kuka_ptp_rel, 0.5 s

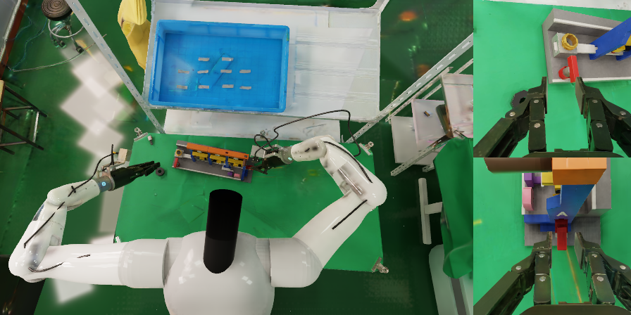R joints 104 -41 -83 81 -76 -63 36, 396 -133 105, 9 49 -87, 98 -20 -1, 25. L joints -35 5 27 -80 41 47 -43, 392 312 135, 50 -52 -69, -28 -85 44, 31. Camera 40 -42 1347, 30 -1 -95, -1 -100 1

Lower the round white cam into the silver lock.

R: GRIP(25.3)
L: PTP_REL {A1 -38.51, A2 25.95, A3 11.17, A4 0.70, A5 68.43, A6 23.79, A7 -65.66}
L: GRIP(31.4)
